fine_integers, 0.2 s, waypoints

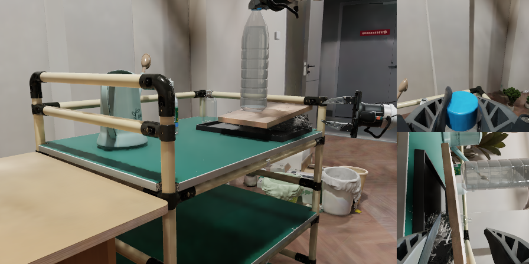R 445 -255 109, 92 39 3, 0 -6 100, 58. L 632 -120 433, 93 -31 -18, -32 -95 0, 24. Camera 5 829 262, 66 -72 -19, -74 -67 0
44470,-25503,10880,10248,14586,15579,5778,63188,-11996,43295,22361,-3652,18687,2405

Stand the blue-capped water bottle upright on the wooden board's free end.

44482,-25475,10904,10246,14588,15572,5780,63168,-12000,42205,22373,-3653,18652,0
